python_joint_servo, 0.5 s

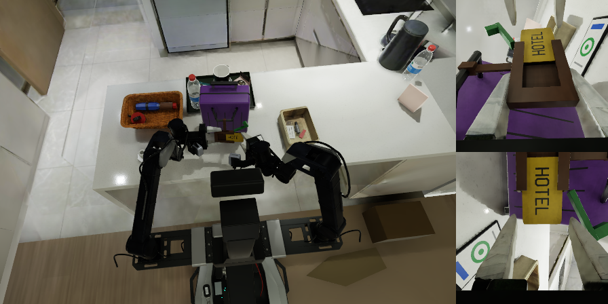R joints 44 116 -32 -62 -22 -74, 373 -67 161, 86 34 -39, 42 -1 91, 54. L joints -19 149 -70 -77 -75 72, 412 28 144, -6 -100 1, -40 2 -92, 58. Camera -141 27 1065, 46 -3 -89, -10 -100 -2
right.servo_j([0.771, 2.025, -0.550, -1.087, -0.377, -1.291])
right.gripper.move(0.054)
left.servo_j([-0.326, 2.592, -1.214, -1.343, -1.315, 1.249])
left.gripper.move(0.058)

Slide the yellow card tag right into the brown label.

right.servo_j([0.528, 1.879, -0.577, -0.806, 0.128, -0.981])
right.gripper.move(0.040)
left.gripper.move(0.017)
